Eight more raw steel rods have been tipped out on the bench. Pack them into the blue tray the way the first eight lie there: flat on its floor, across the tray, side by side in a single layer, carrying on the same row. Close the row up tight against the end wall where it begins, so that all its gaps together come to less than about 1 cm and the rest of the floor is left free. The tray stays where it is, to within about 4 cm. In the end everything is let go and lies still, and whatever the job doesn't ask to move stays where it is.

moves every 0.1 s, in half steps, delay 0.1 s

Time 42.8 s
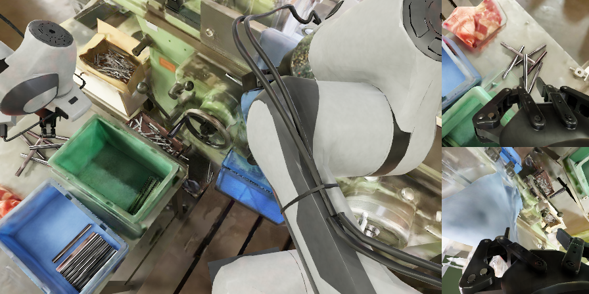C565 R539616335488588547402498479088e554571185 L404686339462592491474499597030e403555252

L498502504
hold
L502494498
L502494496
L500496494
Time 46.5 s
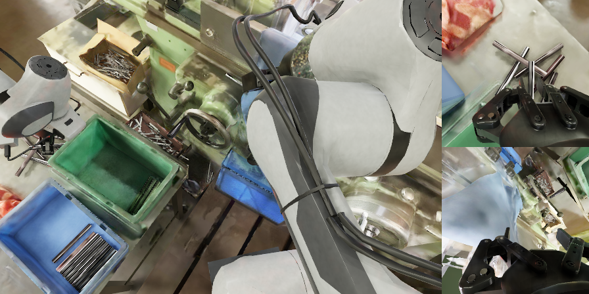C565 R539616335488588547402498479088e554571185 L395709337463592490474500596030e402562264

L502496504
hold
hold
hold
hold
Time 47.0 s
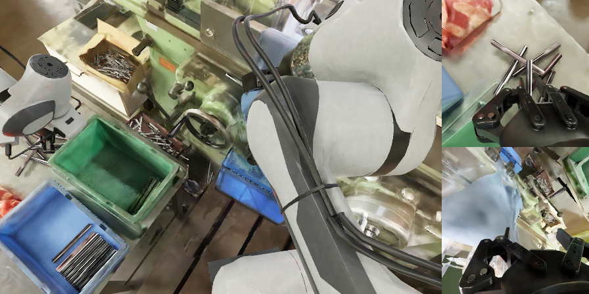C565 R539616335488588547402498479088e554571185 L396709338463592490474500597030e403562264

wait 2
L498500496500500500470
L498500496500500500470
L498500496500500500473
L500500496500500500483
L500500496500500500488
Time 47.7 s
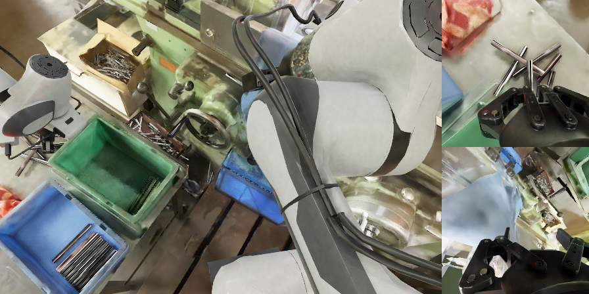C565 R539616335488588547402498479088e554571185 L395709338463592490474500597011e403562264

L500500496500500500488
L500500498500500500488
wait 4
L500470496
L500442496500496498490
L500396494504488498490
L504354490508480498490
